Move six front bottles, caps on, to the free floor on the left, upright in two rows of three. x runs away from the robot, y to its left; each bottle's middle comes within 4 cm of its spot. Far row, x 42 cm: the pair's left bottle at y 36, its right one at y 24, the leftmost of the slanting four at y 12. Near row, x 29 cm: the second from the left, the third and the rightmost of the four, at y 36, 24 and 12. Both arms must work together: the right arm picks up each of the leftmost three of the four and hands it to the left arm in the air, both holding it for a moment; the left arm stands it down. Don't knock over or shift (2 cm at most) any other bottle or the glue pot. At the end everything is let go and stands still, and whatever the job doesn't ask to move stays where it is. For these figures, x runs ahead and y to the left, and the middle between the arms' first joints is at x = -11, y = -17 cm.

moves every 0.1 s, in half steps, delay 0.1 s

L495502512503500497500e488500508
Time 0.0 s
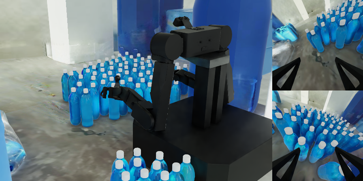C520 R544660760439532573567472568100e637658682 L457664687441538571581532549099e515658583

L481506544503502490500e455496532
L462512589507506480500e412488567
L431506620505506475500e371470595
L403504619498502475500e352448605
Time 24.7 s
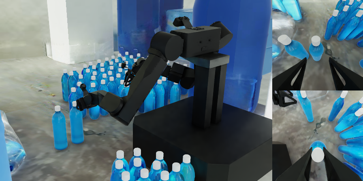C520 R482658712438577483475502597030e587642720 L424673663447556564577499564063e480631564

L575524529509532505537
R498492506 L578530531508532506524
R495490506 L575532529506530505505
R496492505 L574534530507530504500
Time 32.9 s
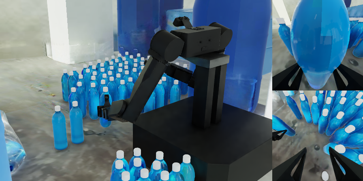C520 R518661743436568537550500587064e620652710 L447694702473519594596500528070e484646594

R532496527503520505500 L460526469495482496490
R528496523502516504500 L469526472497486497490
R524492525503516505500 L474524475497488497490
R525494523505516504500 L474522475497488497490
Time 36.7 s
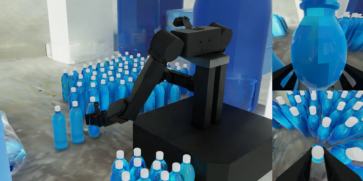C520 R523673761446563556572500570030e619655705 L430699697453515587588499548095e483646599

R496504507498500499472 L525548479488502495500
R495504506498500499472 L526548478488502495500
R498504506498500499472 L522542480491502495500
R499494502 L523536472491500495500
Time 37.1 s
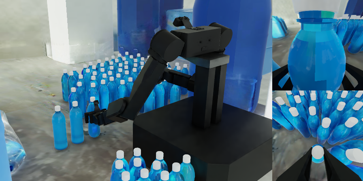C520 R522673762446563556572500569030e619655705 L431701696454517587588500547095e484646599

R502484501 L519522469494500498500
R500458500 L526500457
R500434500 L526482447
R487420494506492505490 L525474432
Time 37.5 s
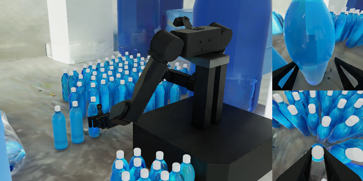C520 R524673760450569552572501569030e618654706 L438705689455521587589500546095e487647592

R474408491511486509490 L528474432
R457410480513478513490 L534468456503508500500
R446416471513470513490 L535466474504514501500
R442430457511466512490 L532464496503518503505
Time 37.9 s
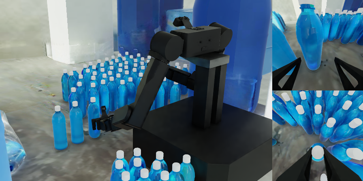C520 R520668756445569547565501576030e618653708 L444703680458522588590499543095e490647581

R445438451509464511490 L540470508502524501505
R445440451509464511490 L550474515502528501500
R444436455509466511490 L550480515499528502500
R442436457509466511490 L548480517499526502500
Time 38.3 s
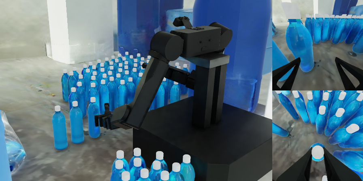C520 R510666743434569530543502590030e615652712 L454698682474521594596498527099e488644577

R442440454509464511490 L545478522500528503500
R443450453506464508490 L543476526502528504500
R445458454505466507490 L535472530500526506500
R444460455506466508490e459484521 L532464537502528504500
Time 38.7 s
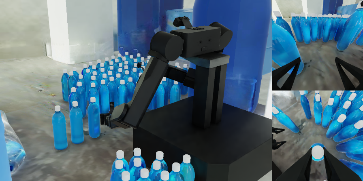C520 R501663732428569513519502598030e610649716 L465697686491522597600498510099e485643577

R442456451505466509490e453484518 L533464538502528504500
R437454445502466510490 L529470537503526505500
R438454446504468508490 L528474532502526504500
R453456469504480508490 L515480523502516504500
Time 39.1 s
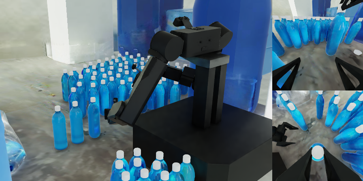C520 R492663722428569496496502600030e604647719 L474693692510520597599497490099e482641581

R462458476502482510490 L505484519500512506500
R467462475502482510490 L510488516499514504500
R464462475504484508490 L507486519500512503500
R465458476502486510490 L500488516500508503500
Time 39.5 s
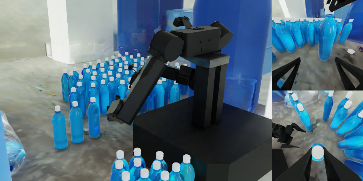C520 R488663718429570489486502599030e599645721 L477690695518520596598498482099e480641584

R468456479504488511490 L501494511500508503500
R472458484504490511490 L499498510499506504500
R474460484502490510490 L497496510499506504500
R473458485502490510490 L498492512500506503500
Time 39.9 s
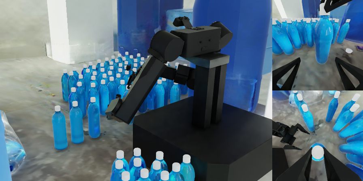C520 R486663715430570485481502598030e597644722 L479690696521520596598499478099e479640586

R473456485502490510490 L498494512
R473456485501492511490 L498494512499504502500
R476456485501492511490 L501496511
R479460488502494510490 L498494512
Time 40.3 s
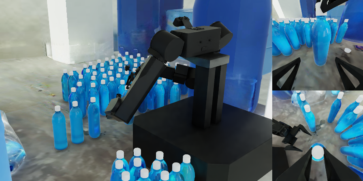C520 R484663714431570482477503597030e595643722 L480690697524521595597499475099e478640587

R481460492504496511490 L495494509
R482458493504496511490 L496496507
R484458494502496510490 L496496507
R483458496502496510490 L496496507
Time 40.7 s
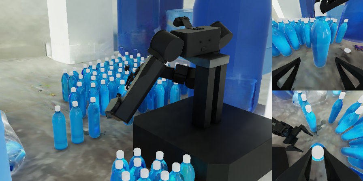C520 R484663713431570481476503597030e594642722 L480690698525521595597499475099e478640587

R483458496504498511490 L495496506
R485462496502498510490 L497498503
R494472492501498508490
R498484496
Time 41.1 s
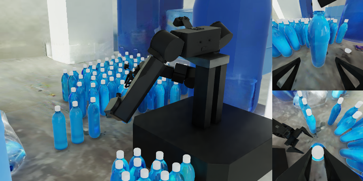C520 R482659713429568481475501597030e593642723 L479689698525521595597500475099e477639588

R498492499
R500496503
hold
hold
hold
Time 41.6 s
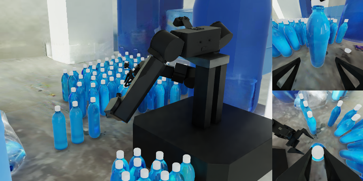C520 R482658712428566481475500597030e593642723 L480689698525521595597500475099e477639588

hold
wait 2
L502500510
L506502518
L512502539
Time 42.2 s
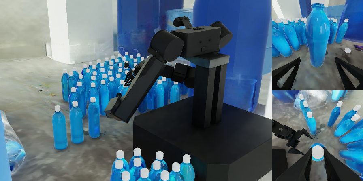C520 R481657712428566481475500597030e593642723 L480689699525521595597499475099e478640589

L514502551
L515502560
L514502558
L512504551
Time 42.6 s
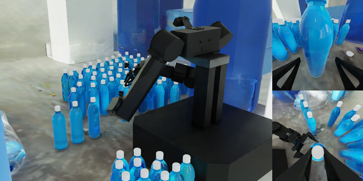C520 R481657712428566481475500597030e593642723 L483689709525520595597499475099e479642596

L510504545
L506504531
L502504520
L496504507500502503460
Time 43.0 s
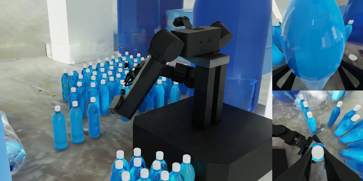C520 R481657712427566481475500597030e593642723 L486689718525520595597499474099e480644604

L497504500499502502460
L496502499499500502460
L498500499500500500460
L500498500502500501460
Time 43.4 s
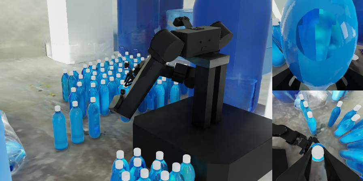C520 R482657712428566481475500597030e593642723 L485690718525521595597499474069e480643605

L500498500502500501460
L501500498500500500460
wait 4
R500500500501500498536
R500500500501500498536
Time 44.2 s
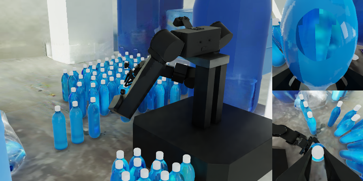C520 R482657712427566481475500597032e593642723 L485690718525521594597500474069e480644605

R500502500501500498532
R504524498498500493511 L500484506
R508532496496500492500 L494474513507500501490
R505526497498500493500 L494472513507500501490
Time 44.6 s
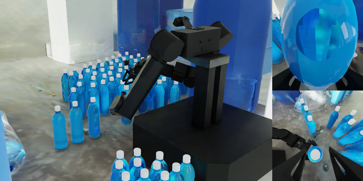C520 R481654713426564481474499597064e592641724 L486694716526524594597498474069e481644604

R504522498 L494474513506500502490
R510514498 L493478512
R514506499 L489484509
R527492505 L485490496503496500490
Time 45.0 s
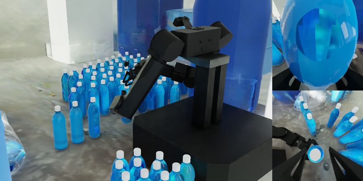C520 R481656713427566481475500597064e593641723 L486692717526522594596499473069e480644604

R537482512 L484496482
R543480523503508503500 L481502461501490498490
R542480530502514504500 L475510440497486497490
R542488530502516504500 L475520424495484496490
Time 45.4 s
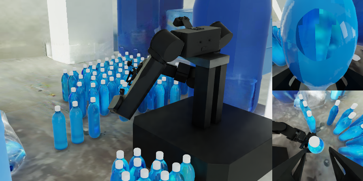C520 R487655715428567482477502597064e598642724 L482688715521519596598501478069e480643601

R543494536503518503500 L475522421495484496490
R542494537502520501500 L474512426498484496490
R542494537503522503500 L471506429500484497490
R540494536503520503500 L468508429500484497490
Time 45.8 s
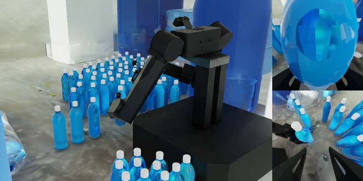C520 R495656721426567492491502600064e606645722 L475690703511521597599501489069e481643589

R541494535503520503500 L468512429497484497490
R542494540503522503500 L468516426497484497490
R542494537503520503500 L465514426497482497490
R542496537503520503500 L462516427497482497490
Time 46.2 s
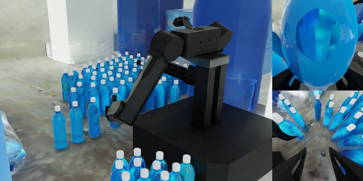C520 R503657729426567505507501600064e613647719 L466690690498520598600500502069e482640579

R542494537502520501500 L464514428497484497490
R542494537502520501500 L461516428497484497490
R540492539504522501500 L459516427497482497490
R542494537503522503500 L458518426497482497490
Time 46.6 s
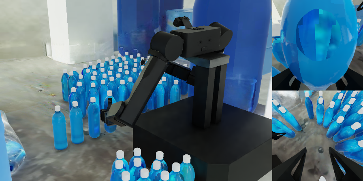C520 R509658735427567514520501598064e618649716 L459690681489520597599500512069e483638572

R541494535503520503500 L458518426496484499490
R543496539504520501500 L454520427494482498490
R542492540503520503500 L449522424494480498490
R540492539503520503500 L446526421494482498490
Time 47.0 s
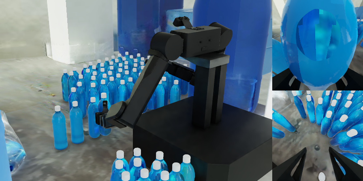C520 R516660741430568524534501594064e623650713 L451690671478518596597499522069e484636566

R543494539504522501500 L444532417491482498490
R542494537503522503500e520508480 L440532416491480498490
R541494535502520501500 L442530417493480499490
R542494537502522501500 L440530419493480499490
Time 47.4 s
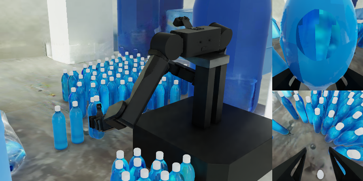C520 R524661749435568535548501588064e627651710 L441691662468518593595499532069e484634563

R537492536503520503500 L440530419491478498490
R539492535503520503500 L437530416491480498490
R539494535503520503500 L437528416491480498490
R540492536503520503500 L433530418491478498490
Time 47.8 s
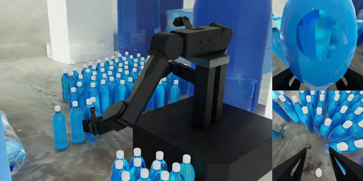C520 R532662756442568545561501579064e630652707 L430693651457518588590498544069e484633561

R540494536504522501500 L433524421493480499490
R542494537503522500500 L429522423493480499490
R536496532502518501500 L428518430492480501490
R524494525502512501500 L440506447495484503490
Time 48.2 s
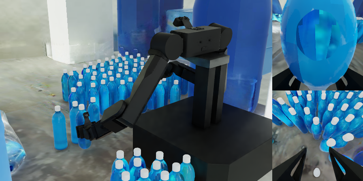C520 R539662763448567553572500570064e631652706 L420697642447521583584498554069e483632561

R522498521502512501500 L449502455496488502490
R522498521502512501500 L455506454496488502490
R521500518502512501500 L453508450494488500490
R517500514500508500500 L459506455494490500490
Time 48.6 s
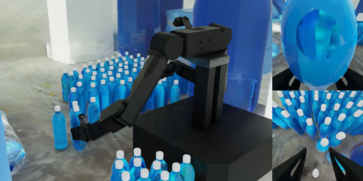C520 R542662766451567557576500565064e632653705 L415697639444520580582498558069e482632563

R514502512500506500500 L465506460494490500490
R511502512500506500500 L467504462496492502490
R512504510500506500500 L468502463496492502490
R511504512500506500500 L468504463494492500490
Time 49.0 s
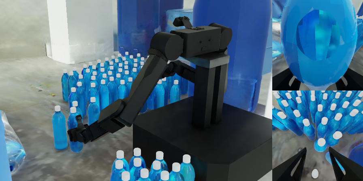C520 R544662767453566558578500562064e632653705 L412698636441520578580498560069e481632564

R511502509500506500500 L474504465496492499490
R511502509500506500500 L471504466496492499490
R509500508 L473504467496492502490
R508502506 L476502469496494502490
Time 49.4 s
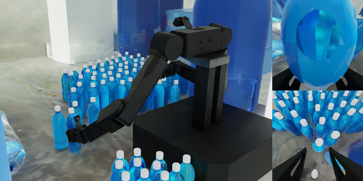C520 R546662769455566560580500560064e632653705 L409698635439520577578498562069e481632564

R505502504 L483504473494496500490
R505502504 L486504473494496500490
R505502504 L488504474496496499490
R505502504 L488504474
